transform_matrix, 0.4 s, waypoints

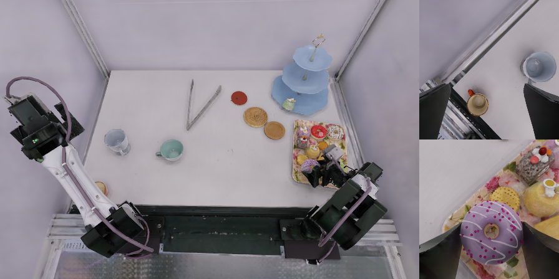R 219 -339 58, 75 53 -40, 59 -81 4, 63. L 198 497 302, 53 57 -63, 73 -69 -1, 86. Camera -178 14 941, 50 3 -86, 3 -100 -2
right matrix: 0.304 0.588 0.749 0.219 0.264 -0.808 0.527 -0.339 0.915 0.038 -0.401 0.058; gripper: 0.063
left matrix: 0.435 0.728 0.531 0.198 0.453 -0.686 0.569 0.497 0.778 -0.007 -0.628 0.302; gripper: 0.086

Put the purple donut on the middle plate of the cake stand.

right matrix: 0.322 0.466 0.824 0.248 0.189 -0.885 0.426 -0.324 0.928 0.018 -0.373 0.149; gripper: 0.043
left matrix: 0.436 0.728 0.530 0.198 0.454 -0.686 0.569 0.497 0.777 -0.007 -0.629 0.302
